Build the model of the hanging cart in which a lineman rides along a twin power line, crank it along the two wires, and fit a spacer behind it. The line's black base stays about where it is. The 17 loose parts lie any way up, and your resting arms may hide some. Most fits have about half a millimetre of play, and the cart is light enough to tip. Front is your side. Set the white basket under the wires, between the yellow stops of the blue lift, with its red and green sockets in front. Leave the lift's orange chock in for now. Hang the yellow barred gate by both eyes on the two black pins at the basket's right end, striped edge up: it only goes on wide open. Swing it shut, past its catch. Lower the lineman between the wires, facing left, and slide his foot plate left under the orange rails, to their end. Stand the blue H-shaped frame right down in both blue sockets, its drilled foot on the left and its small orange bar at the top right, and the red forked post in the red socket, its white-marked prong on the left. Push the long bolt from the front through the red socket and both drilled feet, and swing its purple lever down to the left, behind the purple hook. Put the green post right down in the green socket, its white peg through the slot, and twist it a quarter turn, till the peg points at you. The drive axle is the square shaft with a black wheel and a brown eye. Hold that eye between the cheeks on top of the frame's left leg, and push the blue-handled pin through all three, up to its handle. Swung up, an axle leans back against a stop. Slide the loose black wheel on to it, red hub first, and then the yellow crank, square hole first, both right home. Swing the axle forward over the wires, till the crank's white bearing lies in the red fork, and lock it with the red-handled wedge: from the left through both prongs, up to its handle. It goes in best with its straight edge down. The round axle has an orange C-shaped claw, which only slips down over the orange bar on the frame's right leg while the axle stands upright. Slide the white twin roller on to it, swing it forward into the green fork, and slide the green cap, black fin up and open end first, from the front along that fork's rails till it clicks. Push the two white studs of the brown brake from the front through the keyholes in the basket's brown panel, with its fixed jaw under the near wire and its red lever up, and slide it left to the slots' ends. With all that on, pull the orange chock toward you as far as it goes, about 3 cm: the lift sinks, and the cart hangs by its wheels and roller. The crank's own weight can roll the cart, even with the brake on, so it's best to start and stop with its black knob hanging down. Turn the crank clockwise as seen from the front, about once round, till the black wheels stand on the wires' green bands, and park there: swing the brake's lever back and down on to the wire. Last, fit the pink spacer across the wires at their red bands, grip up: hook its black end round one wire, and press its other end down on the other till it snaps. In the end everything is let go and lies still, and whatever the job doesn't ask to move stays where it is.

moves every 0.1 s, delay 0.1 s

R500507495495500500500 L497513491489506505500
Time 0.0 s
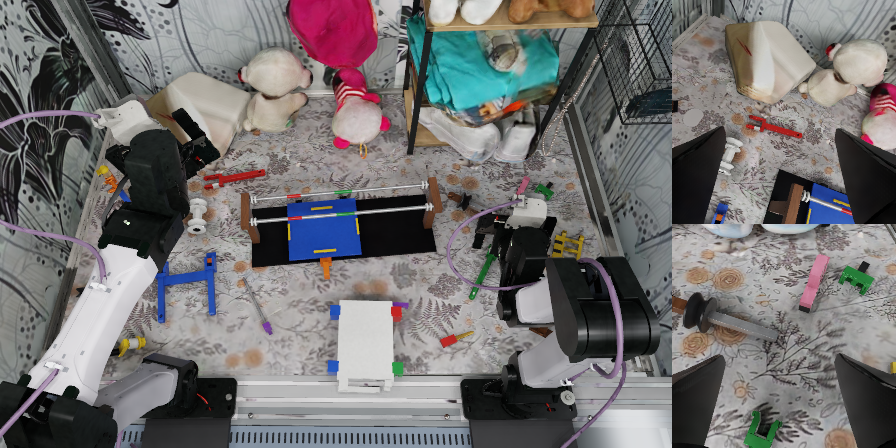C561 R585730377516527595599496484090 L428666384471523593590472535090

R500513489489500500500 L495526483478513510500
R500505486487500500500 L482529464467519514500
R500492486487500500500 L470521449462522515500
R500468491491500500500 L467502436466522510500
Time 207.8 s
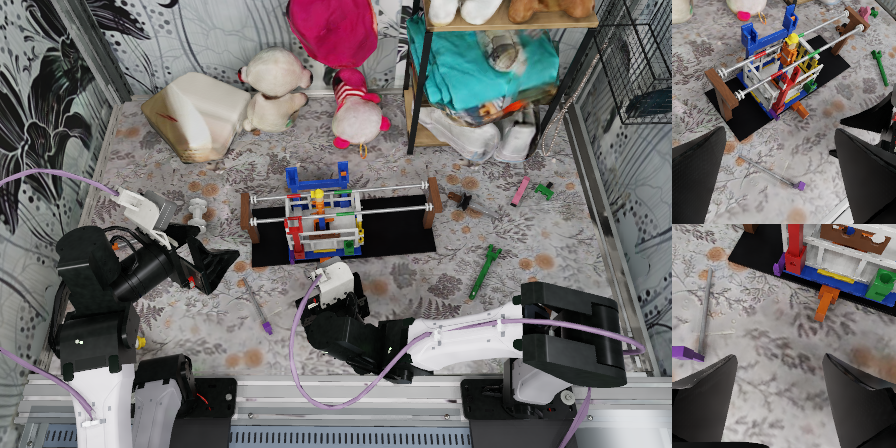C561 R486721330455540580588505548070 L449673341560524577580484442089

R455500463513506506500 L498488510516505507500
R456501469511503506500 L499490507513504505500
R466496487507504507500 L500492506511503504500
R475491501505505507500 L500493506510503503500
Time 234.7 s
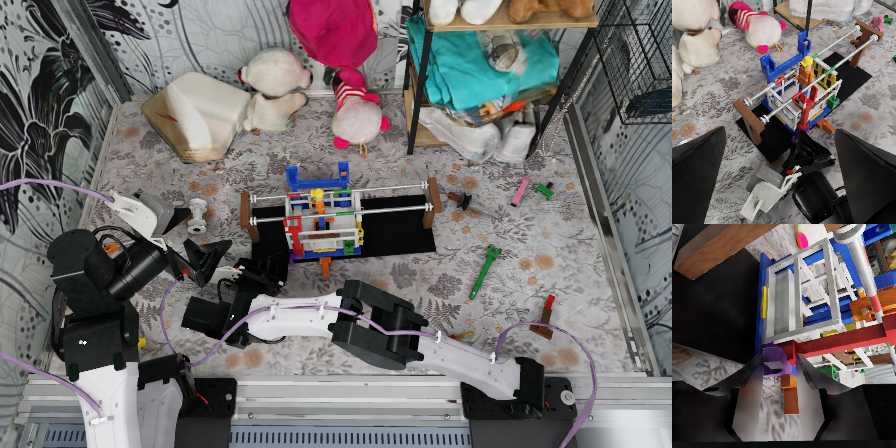C561 R468729359516516597555416505026 L447669345561514578579501438089

R501495499502500496500
R501497500502500496500
R502499500502500496500
R501497500503500497500
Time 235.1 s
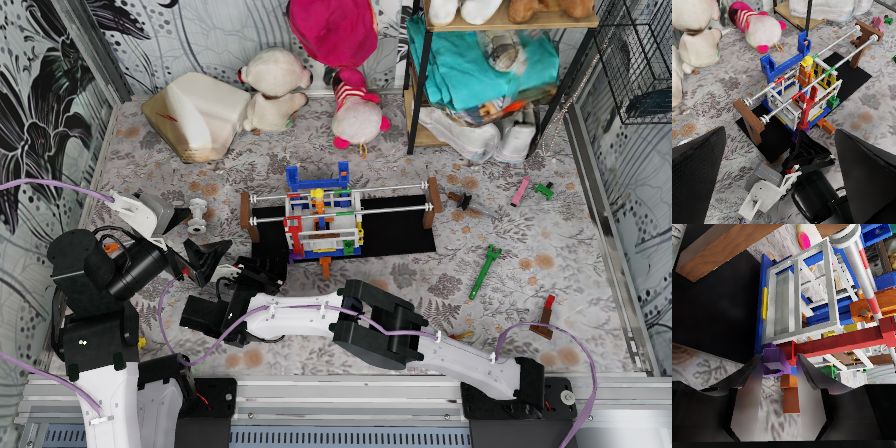C561 R467728359516517597555417506027 L447669345561514578579501438089

R500495501503501499500
R496491502504501501500
R494486503505501503500
R491482504505501506500
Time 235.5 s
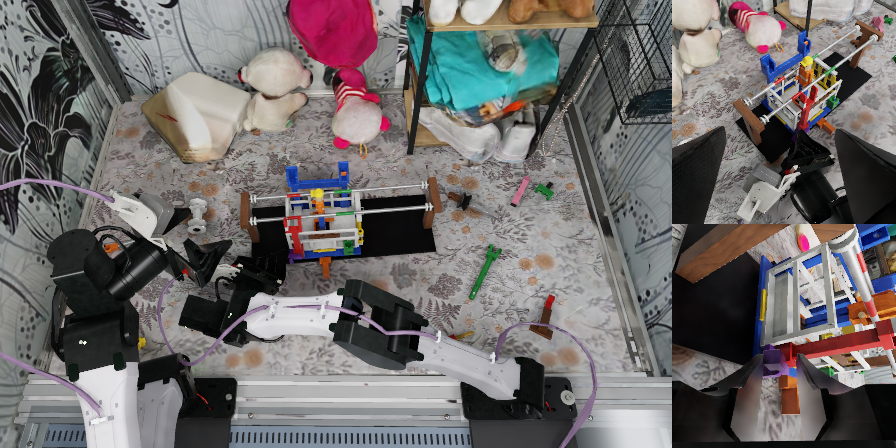C561 R467727359515517597555416506027 L447669345561514578579501438089

R490480504506501507500
R494477504505501507500
R499475504505502507500
R509475502503503506500
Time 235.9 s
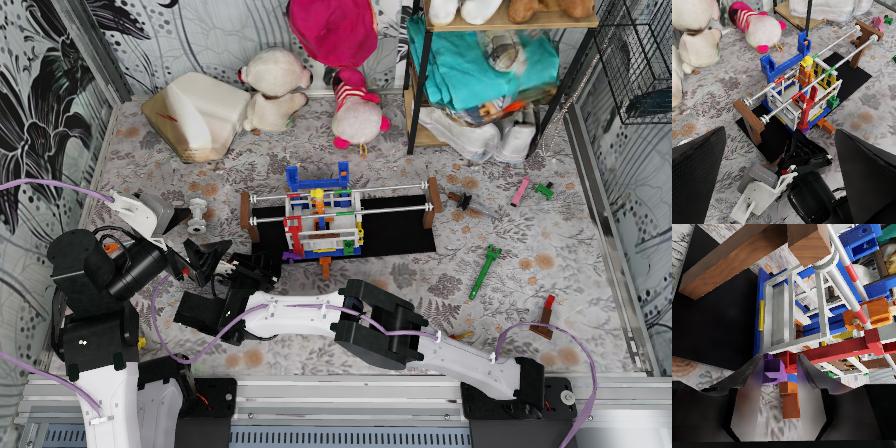C561 R464725360515516598558419504027 L447669345561514578579501438089

R518473501501503505500
R524472500500504506500
R528474501499504505500
R528481501498504505500
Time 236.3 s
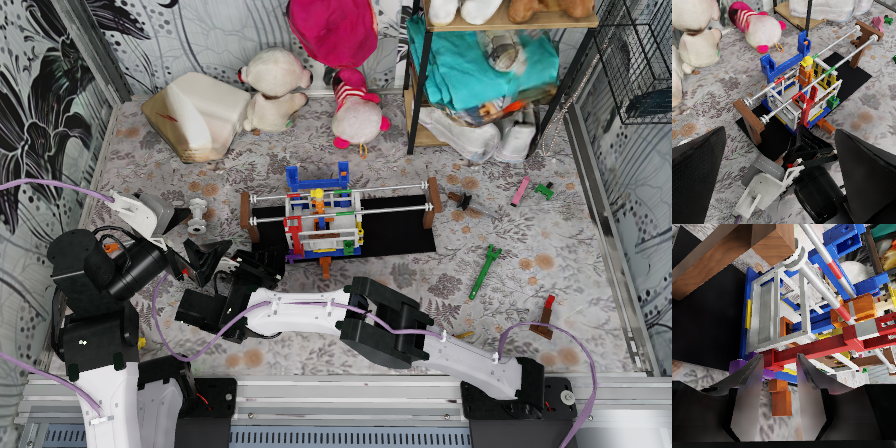C561 R467720359516516597560420503027 L447669345561514578579501438089

R529490501496504504500
R527496500495504504500
R526498499494504504500
R526497498493504505500
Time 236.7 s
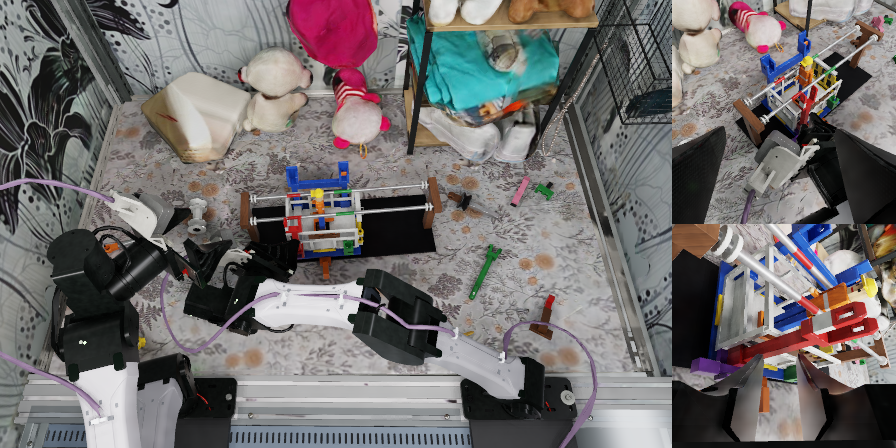C561 R474716359519518597563422502027 L447669345561514578579501438089

R527497498493504505500
R528496498493505506500
R529497498493505506500
R530498497492505506500
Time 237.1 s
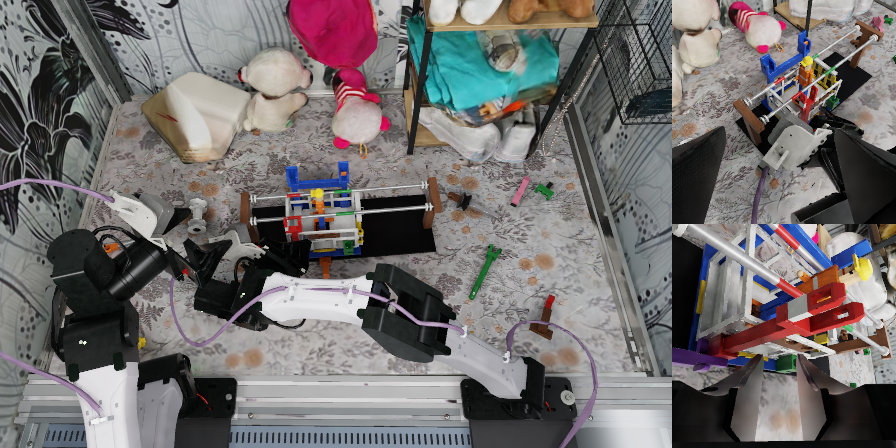C561 R480715359521524595566425504027 L447669345561514578579501438089

R531500497491505505500
R529500497491506505506
R528501497492506505506
R528502496492506505508
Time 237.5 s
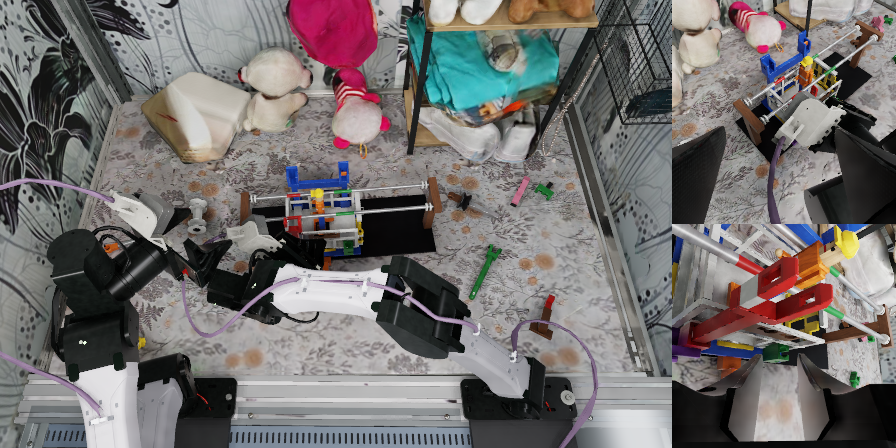C561 R487715359524531592570429506030 L447669345561514578579501438089

R529504495492505505505
R528503495492506505507
R527503495492506506505
R526503495492506507507
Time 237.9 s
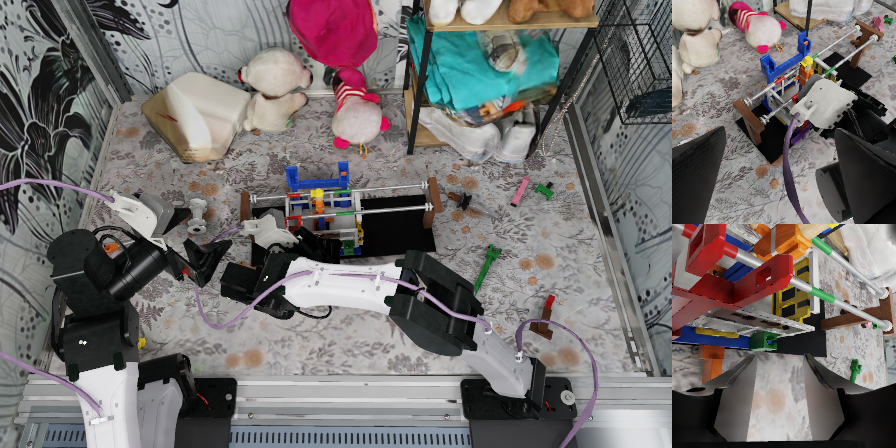C561 R494715358527538588574433506040 L447669345561514578579501438089

R528506494491506506505
R528507493490507507507
R528508493490508508505
R531511491487509509507
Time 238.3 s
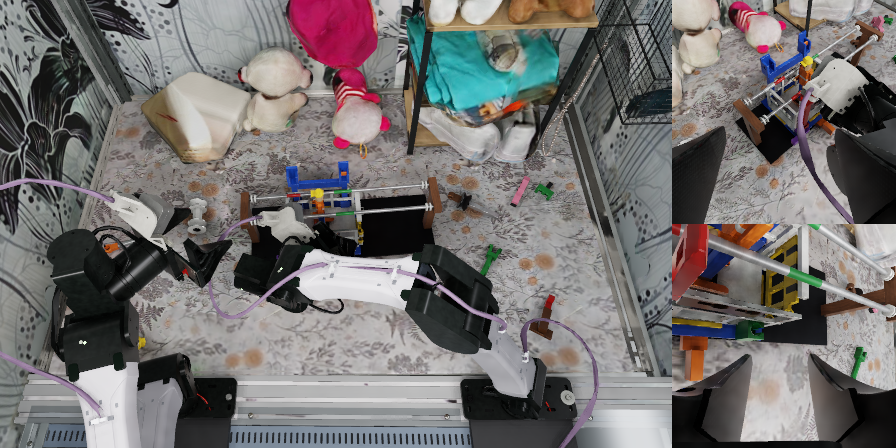C561 R500716357530545584577437507047 L447669345561514578579501438089

R535513488485510511505
R541516486483512514507
R545517485481514518505
R552520485479518524507
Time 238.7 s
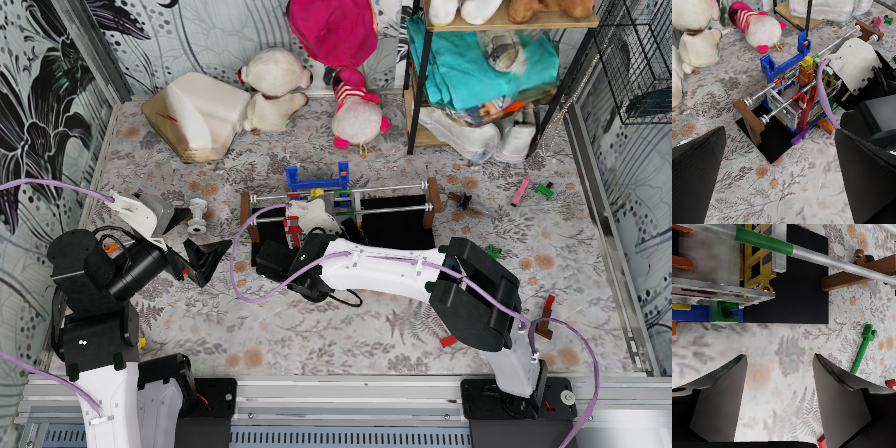C561 R511718355533558575583445506055 L447669345561514578579501438089

R555522485478522529505
R561523485478525533507
R562523484479526534505
R560523484482525533507
